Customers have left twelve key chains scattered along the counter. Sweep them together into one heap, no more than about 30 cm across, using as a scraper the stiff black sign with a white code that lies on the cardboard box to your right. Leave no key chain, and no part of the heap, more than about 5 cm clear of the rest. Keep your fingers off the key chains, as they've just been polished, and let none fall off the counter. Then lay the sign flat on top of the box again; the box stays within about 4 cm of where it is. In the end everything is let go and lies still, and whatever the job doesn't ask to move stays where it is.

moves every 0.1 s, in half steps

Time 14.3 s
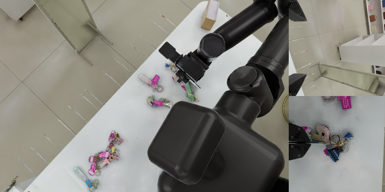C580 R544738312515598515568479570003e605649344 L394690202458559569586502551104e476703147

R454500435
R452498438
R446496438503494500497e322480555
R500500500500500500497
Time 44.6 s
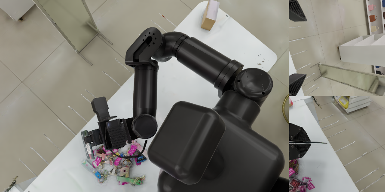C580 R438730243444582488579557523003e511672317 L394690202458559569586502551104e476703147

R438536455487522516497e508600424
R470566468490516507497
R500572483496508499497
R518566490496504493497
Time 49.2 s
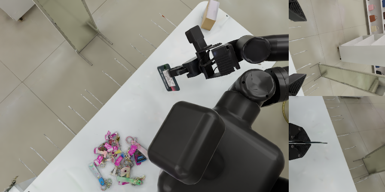C580 R525721314444583506573546550003e640641298 L394690202458559569586502551104e476703147

R571498582497532528497e529500312
R571498579497530528497e506518343
R565496579497530531497
R565498579499530530497
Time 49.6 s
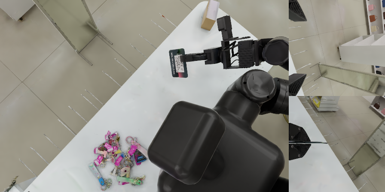C580 R538719329429568517569563535003e643643268 L394690202458559569586502551104e476703147

R565502576496530530497
R565502573496528530497
R567504575497528531497e496510484
R565504573497528531497e499508499
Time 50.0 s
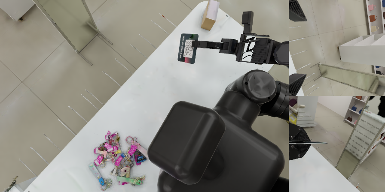C580 R550718344419550531557579522003e641647260 L394690202458559569586502551104e476703147

R568512570496526530497
R564508572497526531497
R564508575497528531497
R563508573497526531497e503524528
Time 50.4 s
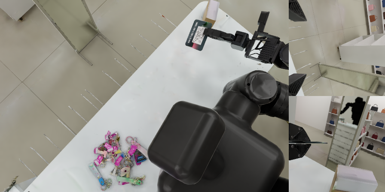C580 R563719358416531545539591511003e641654261 L394690202458559569586502551104e476703147

R563508573497526531497e506522537
R564514569496526530497
R565512570496526530497
R563510573497524531497
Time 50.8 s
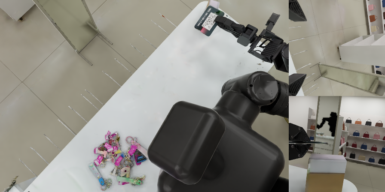C580 R575720373421513560518598503003e641661267 L394690202458559569586502551104e476703147

R558512572497524531497
R554516570497524531497
R529530551499516518497
R502542533499506507497
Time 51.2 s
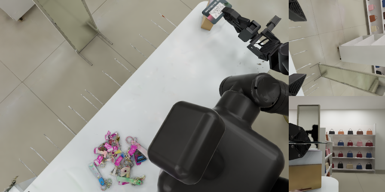C580 R583724384428501570501600500003e639670274 L394690202458559569586502551104e476703147

R493532518e494520528
R494522511
R500514506
R501508504
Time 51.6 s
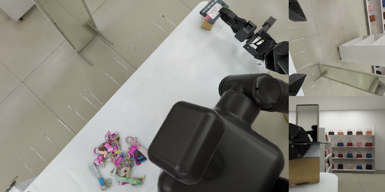C580 R582728386429500570500600500003e638673277 L394690202458559569586502551104e476703147

R503506503
R501504501
R501504501
R501502501
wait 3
R501502501500500500530
R501502501500500500530
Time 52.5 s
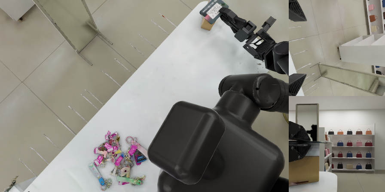C580 R582729387429500570500600500016e638673277 L394690202458559569586502551104e476703147

R500500500500500500524
R500498500500500500508
hold
hold
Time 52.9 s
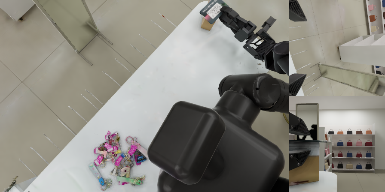C580 R582729387429500570500600500032e638673277 L394690202458559569586502551104e476703147

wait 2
R508498491
R517500483
R530502470
R539502463
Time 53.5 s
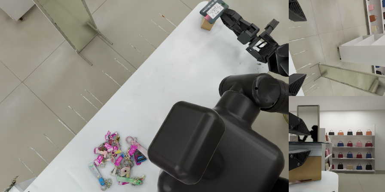C580 R586728382428500570500600500032e638671275 L394690202458559569586502551104e476703147

R544504462
R541504462
R531504472
R521504482
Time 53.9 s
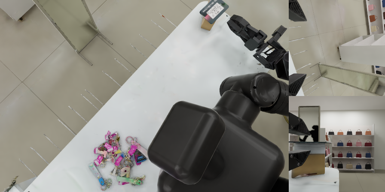C580 R593728376429500570500600500032e639668271 L394690202458559569586502551104e476703147

R508500491
R506500497
R501500499
hold
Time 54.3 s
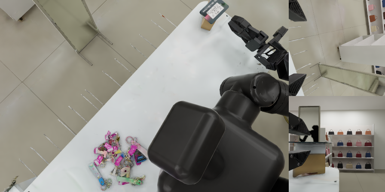C580 R594728375429500570500600500032e639668271 L394690202458559569586502551104e476703147

hold
hold
hold
hold
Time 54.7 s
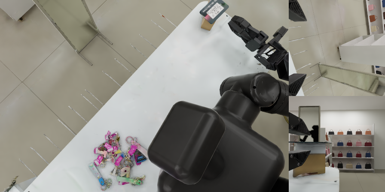C580 R594728375429500570500600500032e639668271 L394690202458559569586502551104e476703147

hold
hold
hold
hold
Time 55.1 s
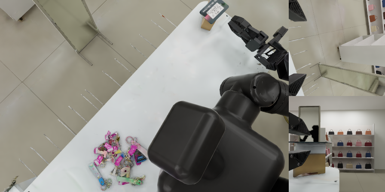C580 R594728375429500570500600500032e639668271 L394690202458559569586502551104e476703147

hold
hold
hold
hold
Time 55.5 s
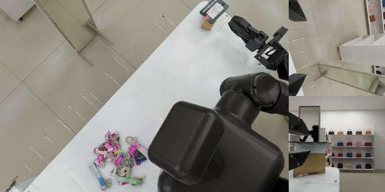C580 R594728375429500570500600500032e639668271 L394690202458559569586502551104e476703147

done
